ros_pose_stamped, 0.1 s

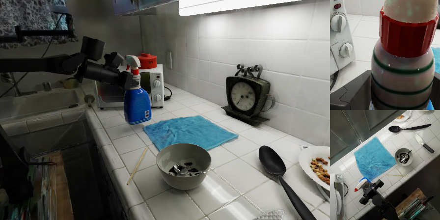R 445 27 202, 90 12 -41, 14 -99 0, 37. Camera 180 -682 388, 45 80 -38, 86 -51 -5
pose: {position: {x: 0.4447, y: 0.0274, z: 0.2021}, orientation: {x: -0.839, y: -0.056, z: -0.540, w: 0.038}}
gripper: {position: 0.0374}

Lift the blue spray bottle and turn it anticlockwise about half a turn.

pose: {position: {x: 0.4407, y: 0.0416, z: 0.2019}, orientation: {x: -0.836, y: -0.091, z: -0.537, w: 0.060}}
gripper: {position: 0.0000}
